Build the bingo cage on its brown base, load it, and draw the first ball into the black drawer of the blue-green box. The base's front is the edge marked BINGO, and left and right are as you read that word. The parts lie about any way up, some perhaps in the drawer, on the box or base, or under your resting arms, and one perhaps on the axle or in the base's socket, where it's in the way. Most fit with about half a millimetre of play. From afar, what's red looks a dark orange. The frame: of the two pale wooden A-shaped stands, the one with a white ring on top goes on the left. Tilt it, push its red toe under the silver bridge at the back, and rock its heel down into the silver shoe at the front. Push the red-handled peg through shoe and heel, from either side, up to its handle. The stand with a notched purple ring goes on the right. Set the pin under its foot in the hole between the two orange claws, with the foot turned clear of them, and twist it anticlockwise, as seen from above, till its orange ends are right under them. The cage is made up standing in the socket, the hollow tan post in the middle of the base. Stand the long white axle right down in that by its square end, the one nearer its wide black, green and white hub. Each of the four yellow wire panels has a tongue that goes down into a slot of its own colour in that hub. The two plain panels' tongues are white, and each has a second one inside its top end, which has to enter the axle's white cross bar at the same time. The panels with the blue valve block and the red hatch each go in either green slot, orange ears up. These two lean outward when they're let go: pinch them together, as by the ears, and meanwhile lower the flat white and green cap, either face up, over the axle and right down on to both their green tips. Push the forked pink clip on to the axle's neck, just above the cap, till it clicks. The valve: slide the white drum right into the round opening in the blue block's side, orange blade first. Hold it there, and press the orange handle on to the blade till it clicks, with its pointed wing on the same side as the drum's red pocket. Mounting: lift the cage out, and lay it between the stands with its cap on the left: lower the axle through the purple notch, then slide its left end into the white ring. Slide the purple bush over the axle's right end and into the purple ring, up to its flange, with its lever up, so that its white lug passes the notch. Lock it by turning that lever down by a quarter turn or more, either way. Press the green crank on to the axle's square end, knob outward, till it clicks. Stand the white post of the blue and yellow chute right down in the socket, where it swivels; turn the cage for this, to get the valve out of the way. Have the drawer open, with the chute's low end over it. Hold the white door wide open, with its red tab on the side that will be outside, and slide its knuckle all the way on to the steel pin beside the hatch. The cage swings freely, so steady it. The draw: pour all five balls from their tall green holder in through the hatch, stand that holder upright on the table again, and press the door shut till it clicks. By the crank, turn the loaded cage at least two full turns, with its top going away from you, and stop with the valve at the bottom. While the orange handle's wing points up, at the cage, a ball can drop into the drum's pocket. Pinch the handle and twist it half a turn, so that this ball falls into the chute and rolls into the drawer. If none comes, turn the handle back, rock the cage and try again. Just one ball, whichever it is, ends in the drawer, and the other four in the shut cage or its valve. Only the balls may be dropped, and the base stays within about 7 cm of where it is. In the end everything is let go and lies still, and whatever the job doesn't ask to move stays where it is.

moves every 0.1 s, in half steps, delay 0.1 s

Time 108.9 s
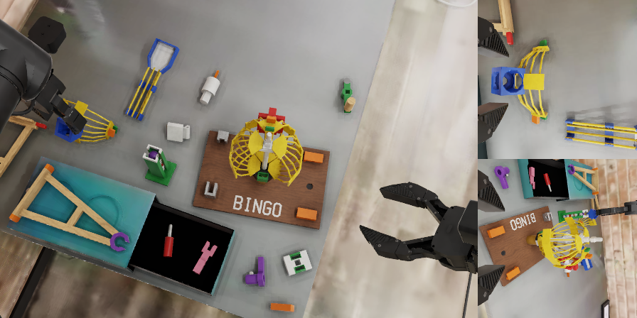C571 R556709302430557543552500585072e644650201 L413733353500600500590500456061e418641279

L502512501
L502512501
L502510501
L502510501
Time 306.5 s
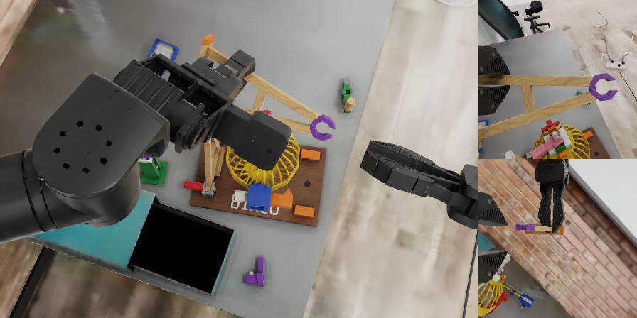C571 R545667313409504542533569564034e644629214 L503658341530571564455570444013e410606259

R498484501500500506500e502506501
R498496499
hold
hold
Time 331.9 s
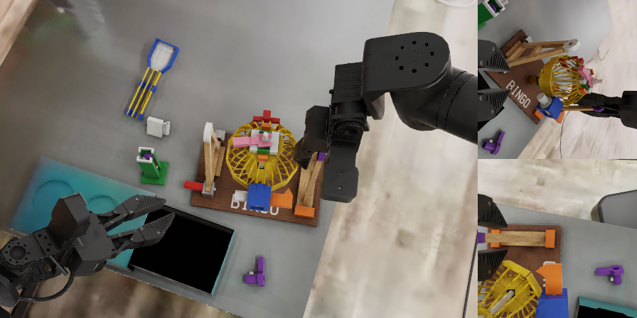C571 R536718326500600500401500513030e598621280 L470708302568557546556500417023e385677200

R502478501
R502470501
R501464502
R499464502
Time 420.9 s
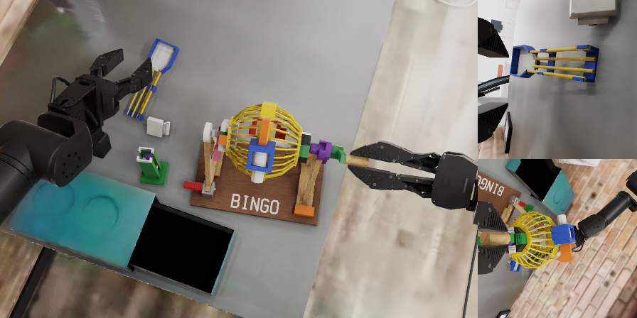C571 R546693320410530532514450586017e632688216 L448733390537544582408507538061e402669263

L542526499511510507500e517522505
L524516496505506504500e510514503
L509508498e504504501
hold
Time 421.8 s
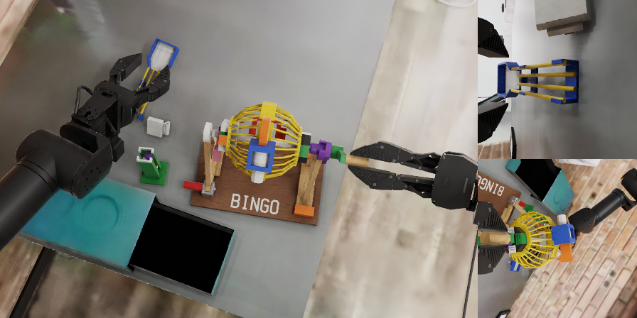C571 R546693320410530532514450586017e632688216 L456738390540541582410500544062e405673264

L500500500500500500511
L500500500500500500505
hold
hold
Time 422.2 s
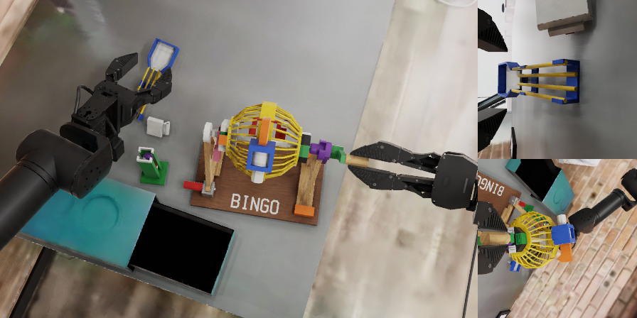C571 R546693320410530532514450586017e632688216 L456738390540541582410500544075e405673264

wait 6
L503506505
L506510508
L505508505498500501500
L502508507
L503506511
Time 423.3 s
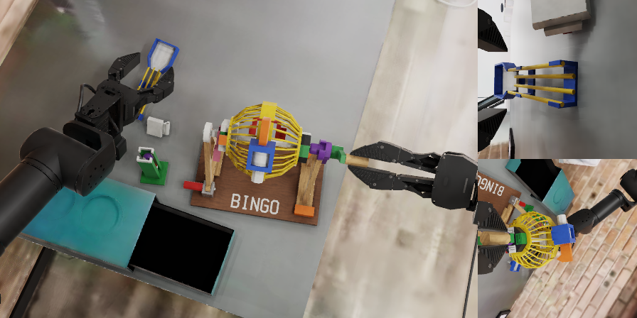C571 R546693320410530532514450586017e632688216 L457739391540542582410500544075e407674266

L504508509
L502506509
L502506507
L503506505
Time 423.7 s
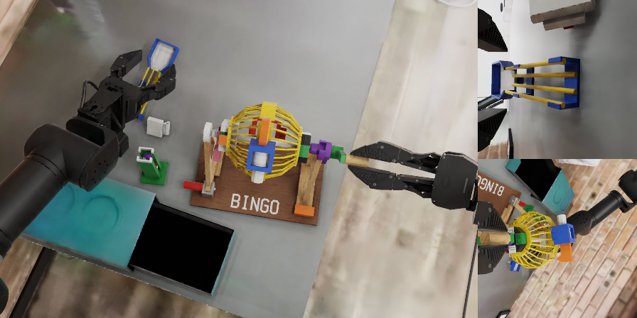C571 R546693320410530532514450586017e632688216 L457740393540542582410500544075e409675267

L503506505
L503506505
L503504505
L501504504
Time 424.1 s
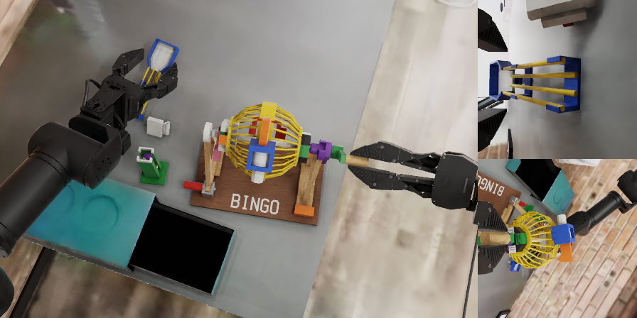C571 R546693320410530532514450586017e632688216 L458741395540542582410500544075e410675268

L501504504
L502506507
L502506507
L503506505
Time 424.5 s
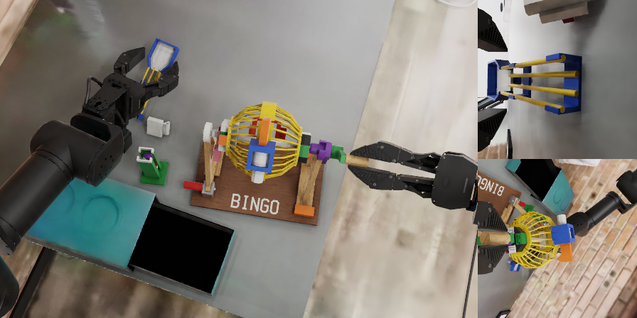C571 R546693320410530532514450586017e632688216 L459741396540542582410500544075e412675269

L501504504
L503504505
L501504504
hold
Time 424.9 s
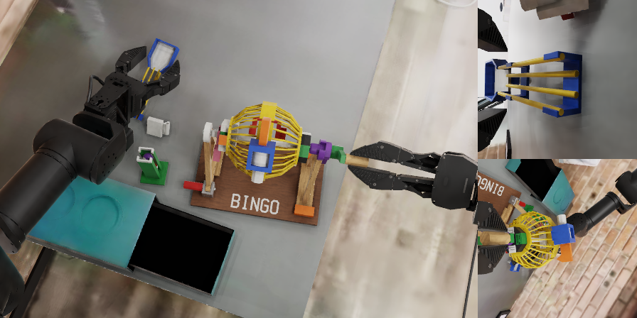C571 R546693320410530532514450586017e632688216 L459742397540542582410500544075e413676270

hold
hold
hold
L501502498498500499460
L501502498498500499460
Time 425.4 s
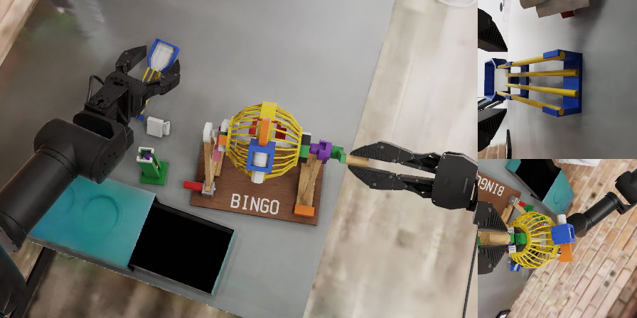C571 R546693320410530532514450586017e632688216 L459742397540542582410500544072e414676270

L500500500500500500460
L500498500500500500460
L500498500500500500460
L500498500500500500460
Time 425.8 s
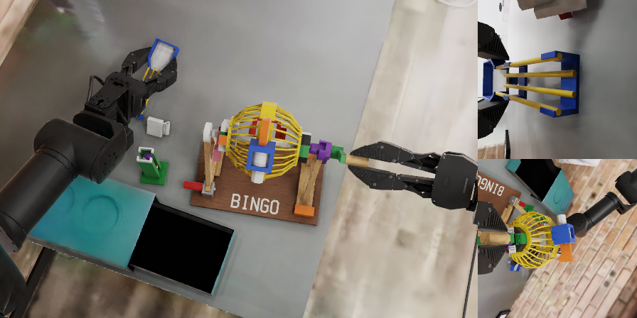C571 R546693320410530532514450586017e632688216 L459743397540543581410500544053e413675270

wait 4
L498458506e487480501
L498382506e462444496
L501350504e455434492
L507404504e476462496
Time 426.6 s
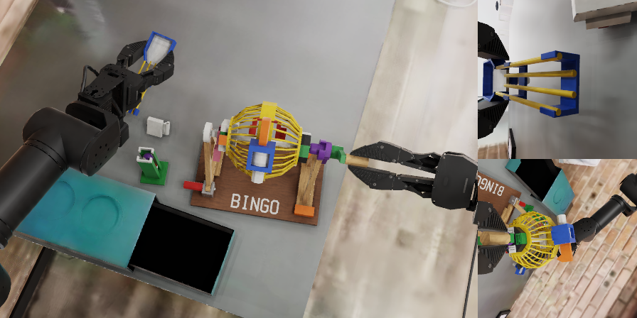C571 R546693320410530532514450586017e632688216 L458730397539544581410501543053e410671270

L509476498
L503506497
hold
hold
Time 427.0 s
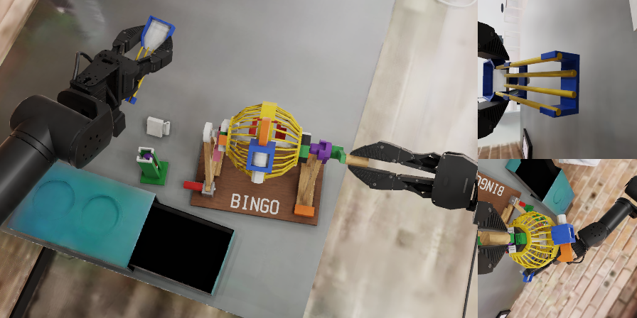C571 R546693320410530532514450586017e632688216 L459722397540542581410500544053e407666269

L499500498e499500498
L494494490499498496490e488500491
L491482479498496491490e476498481
L486470469497494489490e467496470
L486458459497494487490e459494462
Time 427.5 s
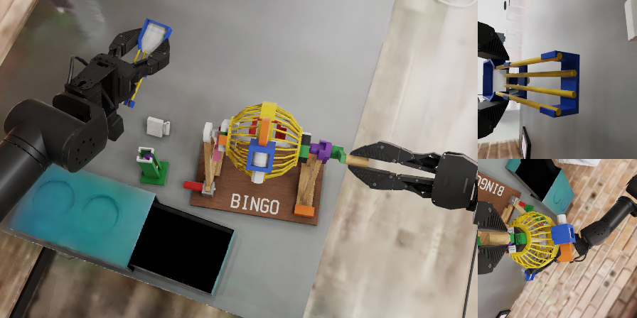C571 R546693320410530532514450586017e632688216 L458721395540542581410503542053e405666267

L486448446498494485490e451490451
L487438434495494486490e447486442
L488430424497494489490e447482436
L490422414499498489490e447478427
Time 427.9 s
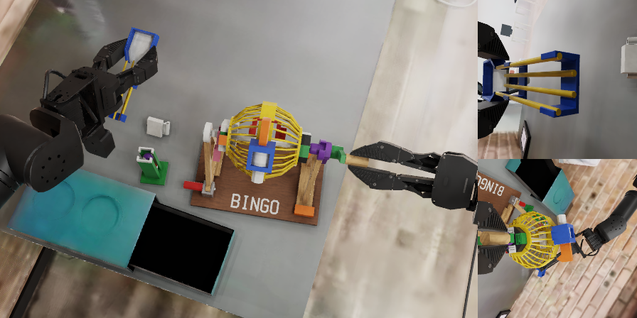C571 R546693320410530532514450586017e632688216 L454710382539541582408515536054e393663255

L495426399498500493490e449472422
L499426390e454468417
L508432382497504503490e461464417
L512446375495506509490e468460419
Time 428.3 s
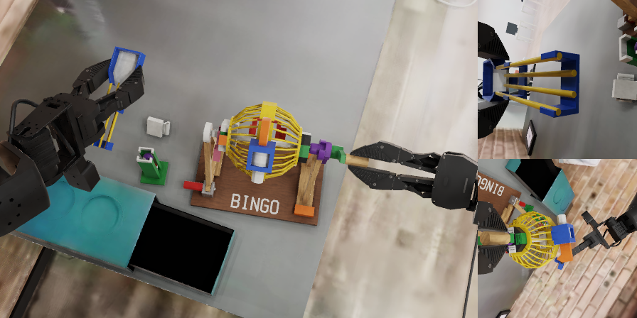C571 R546693320410530532514450586017e632688216 L452696361539542582408519535054e383657239

L516454374497506512490e475456418
L518472372496506515490e482456422
L519484379495508517490e489458428
L519494387495508517490e493460436
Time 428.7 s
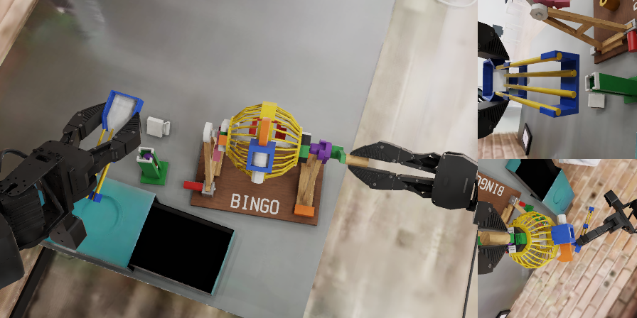C571 R546693320410530532514450586017e632688216 L453688338538548579408513536054e379649225

L515500400495508519490e498460448
L513510416495506517490e501466459
L508508440496504514490e502476469
L506506464498504508490e501486482
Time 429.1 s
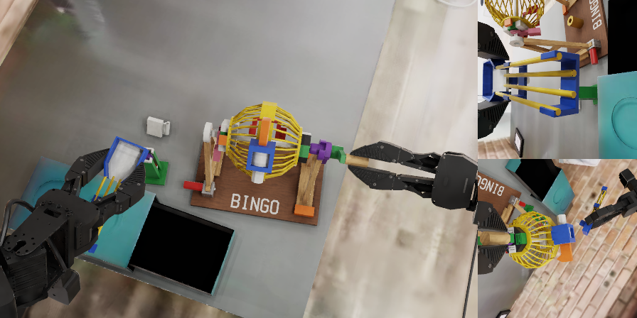C571 R546693320410530532514450586017e632688216 L456689316535556575409503540054e378642213

L501500488e500496492
hold
hold
hold
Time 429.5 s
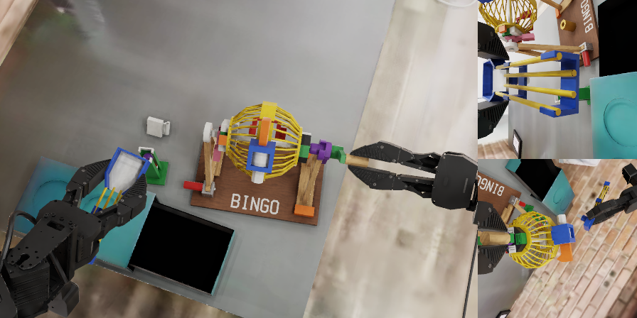C571 R546693320410530532514450586017e632688216 L457689313534557574409501541054e378641211

hold
L504508501e499506510
L516526509e499522533
L538550514498500501490e501544565
L561572513e507564589
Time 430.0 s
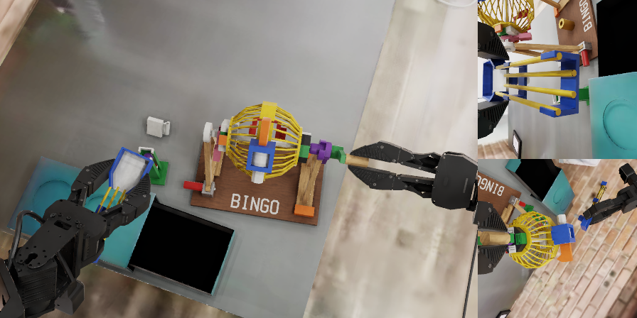C571 R546693320410530532514450586017e632688216 L459693314534557575409499541054e378644216

L581586508498500501490e518582600
L597594493e534600605
L612592479e549612594
L615582465e560610583
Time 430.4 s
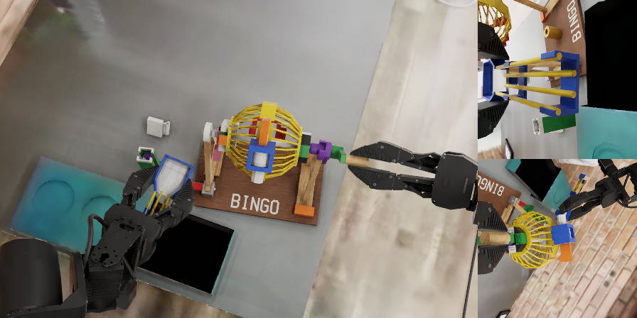C571 R546693320410530532514450586017e632688216 L475709316532558575409498541054e383661235

L612568454497502497490e567602566
L598550452497502495490e564588547
L576534457497502495490e554566529
L545520471e533540515
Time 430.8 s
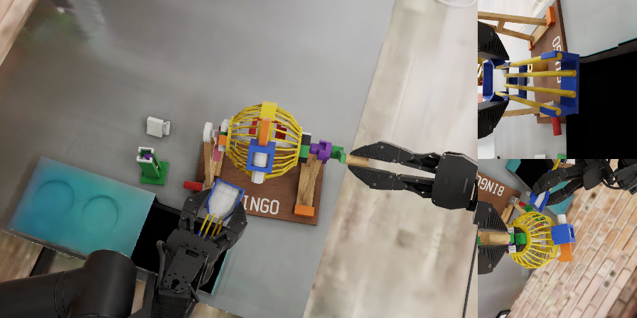C571 R546693320410530532514450586017e632688216 L496720308534557575409500541054e395680248

L518510486e515516506
L502504499
hold
hold
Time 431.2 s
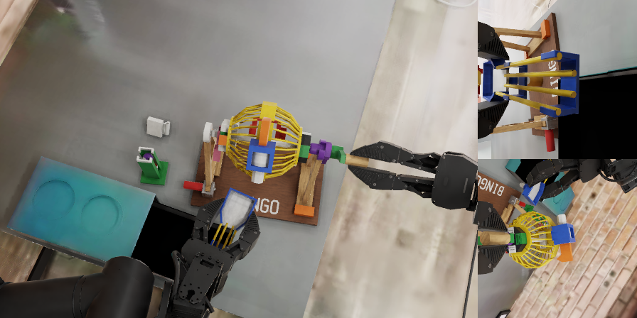C571 R546693320410530532514450586017e632688216 L500722305534557574409500542054e399685250

hold
L506504510500496500490
L511506520498492499490
L514508525498490499490
L513506522500492500490
L513508520500494500490
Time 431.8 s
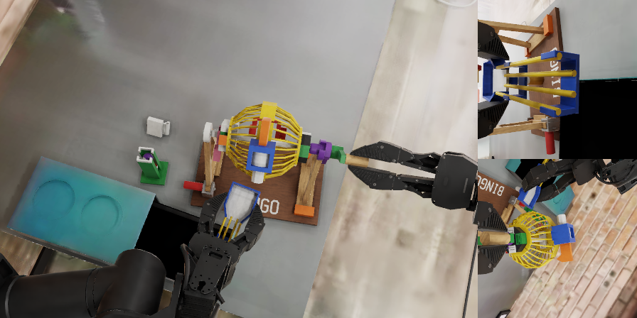C571 R546693320410530532514450586017e632688216 L502723309531558576407501537054e403687253

L512508524500492500490
L513508527500490500490
L513506522500492500490
L511506520498494499490
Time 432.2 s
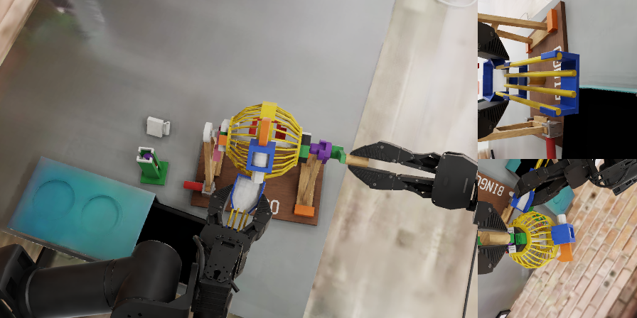C571 R546693320410530532514450586017e632688216 L505725314526558577405501532054e408690256

L512506524498492499490
L513506527500490500490
L511506520500492500490
L509506519
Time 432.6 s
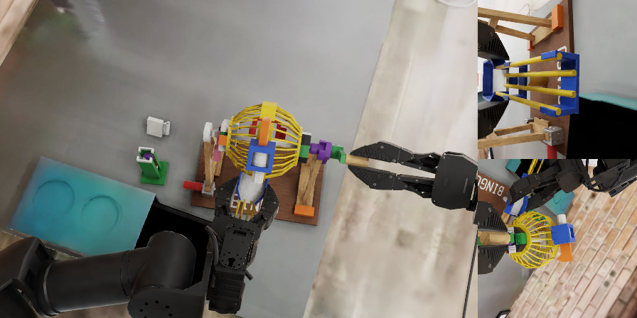C571 R546693320410530532514450586017e632688216 L507726318522558578404501526054e414693258

L507504521500494500490
L507502521500494500490
L506502514
L504502516500496500490
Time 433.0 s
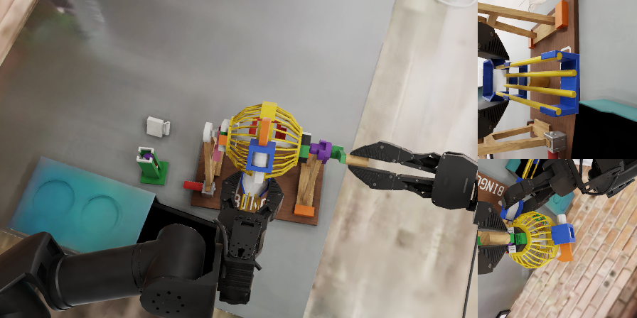C571 R546693320410530532514450586017e632688216 L509727322519559579403501523054e417694260

L504500516
L504500516500496500490
L505500514
L503498511
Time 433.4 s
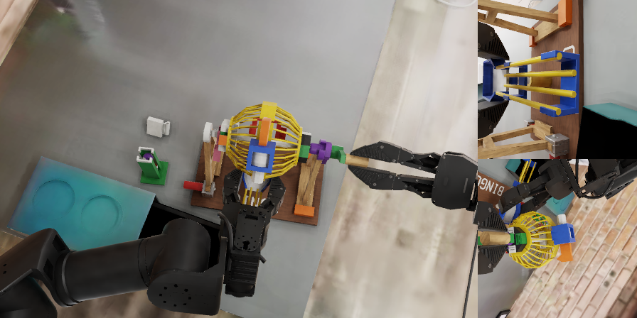C571 R546693320410530532514450586017e632688216 L510728325518559579402501521054e419694262

L501498511500496500490
L503498511
L503498511
L501498511
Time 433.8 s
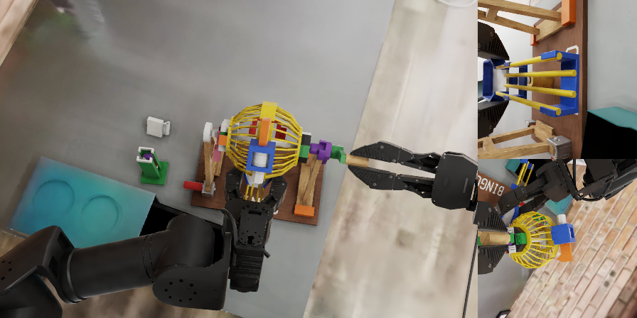C571 R546693320410530532514450586017e632688216 L510728327516559579402501519054e421694262

L502498509
L503498505
L503498505500498500490
L502500507
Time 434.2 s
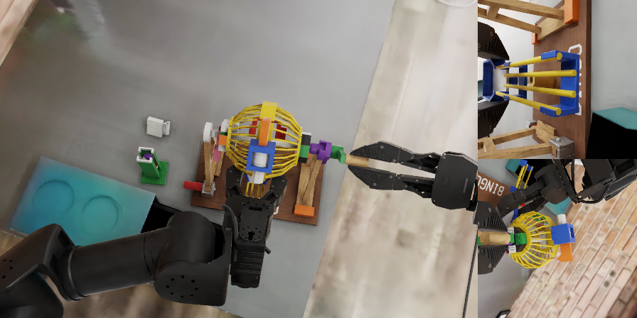C571 R546693320410530532514450586017e632688216 L511728328516559579402501519054e421694263

L502500509
L502498509500498500490
L504496509
L502498509
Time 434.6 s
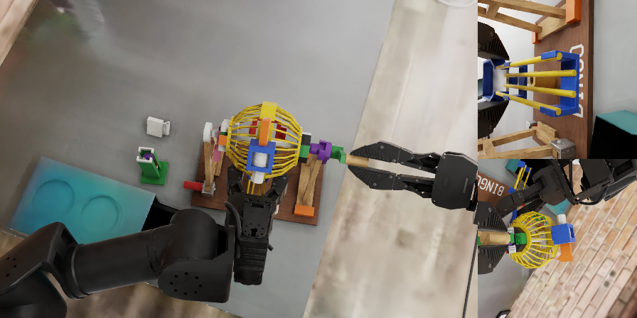C571 R546693320410530532514450586017e632688216 L511728329515559579402501518054e423694264

L502498509500498500490
L502498507
L501498504
hold
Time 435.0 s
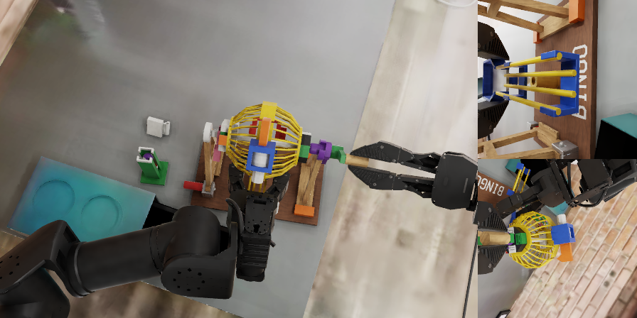C571 R546693320410530532514450586017e632688216 L511728330514559579401501517054e424694264

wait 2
L501500502
L503502503502500501490
L501504502
L500508500
L501512498
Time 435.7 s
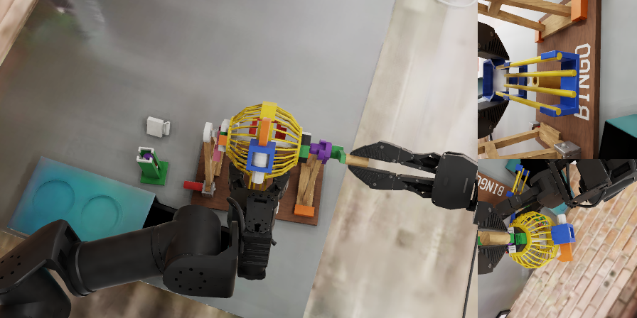C571 R546693320410530532514450586017e632688216 L512728331514558580401501517054e424694264

L501510498
L501510498
L501508498
L501510498
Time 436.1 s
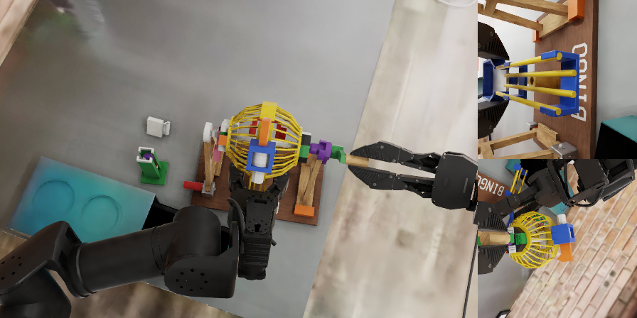C571 R546693320410530532514450586017e632688216 L512729331514558580401500517054e424694264

L501508498
L499506498
L499504498
L501504498
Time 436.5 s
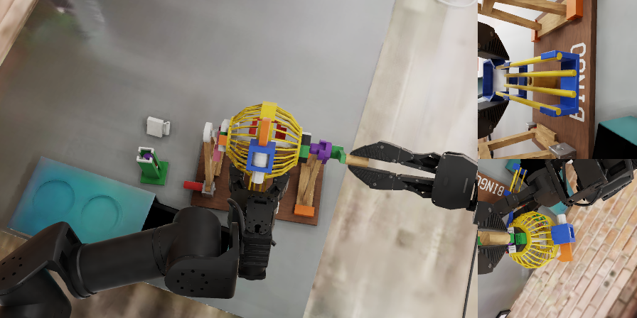C571 R546693320410530532514450586017e632688216 L512730332514558580401501517054e424695264

L501504498
L501504498
L501504498
L501504498
L501504498
L499504498
L499504498
L501504498
L501504498
L501504498
L501506498
L499510498
L499512498
L499514496
L499518496
L498518493
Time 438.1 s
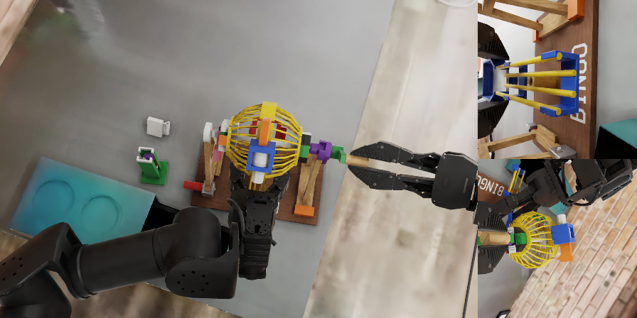C571 R546693320410530532514450586017e632688216 L512730332514557581401501517054e424695263

L498520493
L498522493
L498526491
L496528491
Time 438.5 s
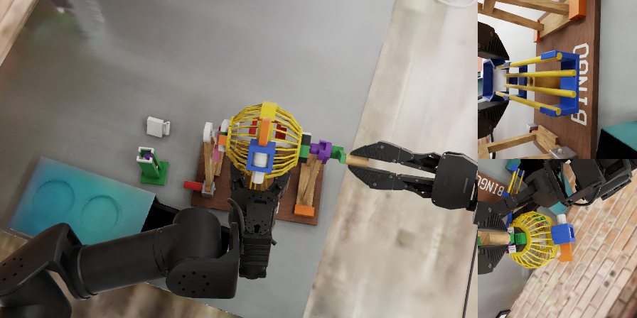C571 R546693320410530532514450586017e632688216 L512730333514556582401502516054e424695263

L497530489
L495530488495500503490
L495530486495500503490
L495530486495502505490
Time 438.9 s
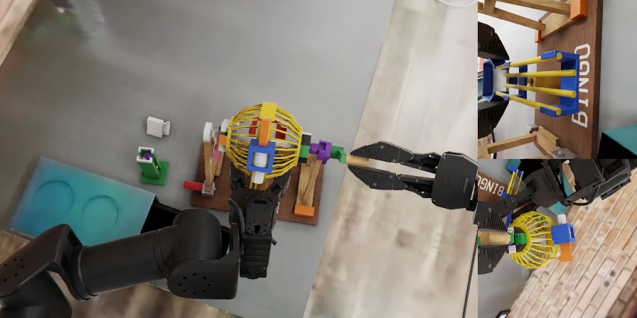C571 R546693320410530532514450586017e632688216 L512730333515555582401502516054e424696263

L495530486493502504490
L495530486493502504490
L495530486493502504490
L495530486493502504490
L495530486493502504490
L495530486493502504490
L495530486493502504490
L495530486495502505490
L495530486495502505490
L495530486493502504490
L495530486493502504490
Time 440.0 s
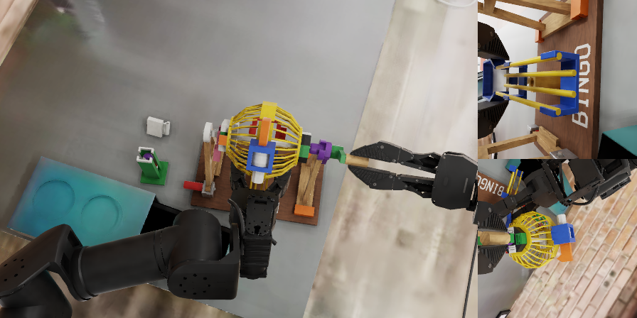C571 R546693320410530532514450586017e632688216 L512730333515555582401502516054e424696263

L495530486493502504490
L495522486493502504490
L495514486493502504490
L495506486495500505490
L495500486
L496496491
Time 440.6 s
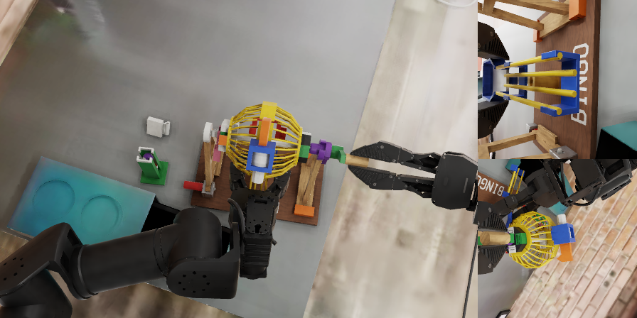C571 R546693320410530532514450586017e632688216 L512730332514557581401501516054e424695263

L499492496
L498490499
L498488501
L499490502
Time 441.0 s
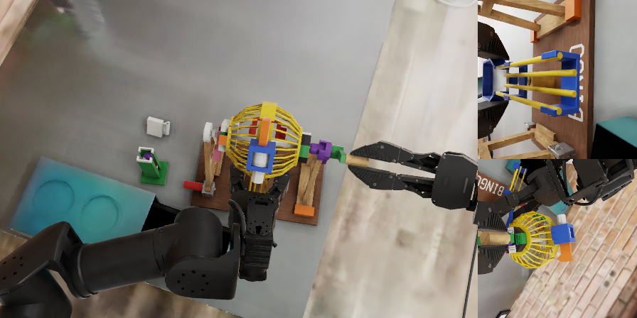C571 R546693320410530532514450586017e632688216 L512730331514558580401500517054e424695264

L499490504
L499492504
L499492504
L499492504
L499494502
L500496500
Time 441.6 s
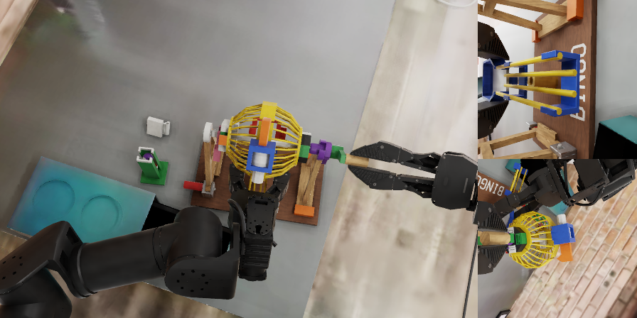C571 R546693320410530532514450586017e632688216 L512729331513558580401500516054e424695264

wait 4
L499500498
L499500496
L499500496
hold
